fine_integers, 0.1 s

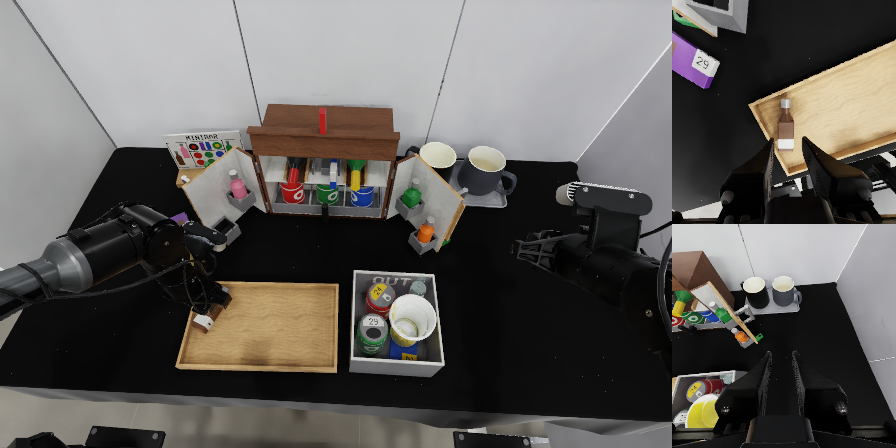R 283 -342 226, 71 -7 -70, -12 -99 -3, 26. L 247 189 68, 0 0 -100, -38 -93 0, 33. Camera 21 -49 638, 57 1 -82, 2 -100 0
28288,-34174,22576,28687,-1858,12091,2613,24724,18887,6828,30818,-6022,-54,3341

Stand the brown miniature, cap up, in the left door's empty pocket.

28166,-34083,23451,28600,-1748,12298,2560,24735,18887,6829,30807,-6032,-63,3442
